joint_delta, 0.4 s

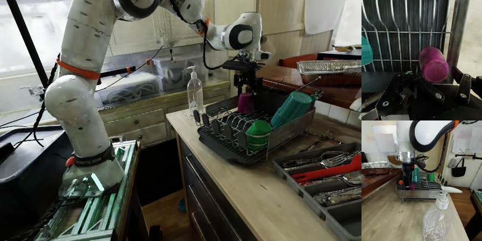R joints 17 30 4 -92 -3 123 -4, 644 238 121, 0 0 -100, -42 91 0, 77. Camera 290 -548 426, 4 90 -44, 99 -9 -10

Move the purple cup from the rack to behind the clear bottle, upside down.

R500500500500500500501460
